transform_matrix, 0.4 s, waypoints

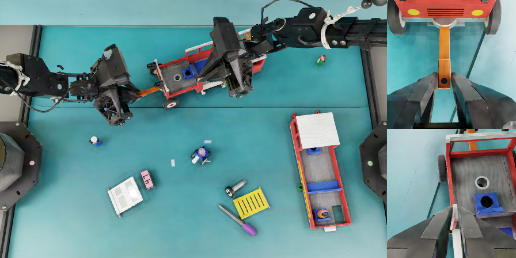R 191 -6 93, -17 76 -62, 96 27 7, 4. L 174 152 39, 24 -62 -74, -93 -37 1, 12. Camera -149 8 809, 29 1 -96, 0 -100 -1
right matrix: -0.223 0.959 -0.173 0.191 0.587 0.274 0.762 -0.006 0.778 0.068 -0.624 0.093; gripper: 0.004
left matrix: 0.277 -0.930 0.243 0.174 -0.690 -0.368 -0.624 0.152 0.669 0.006 -0.743 0.039; gripper: 0.012

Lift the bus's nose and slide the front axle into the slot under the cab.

right matrix: -0.222 0.960 -0.173 0.191 0.586 0.273 0.763 -0.006 0.779 0.068 -0.623 0.093; gripper: 0.000
left matrix: 0.282 -0.929 0.238 0.179 -0.695 -0.369 -0.617 0.140 0.661 0.008 -0.750 0.035; gripper: 0.008
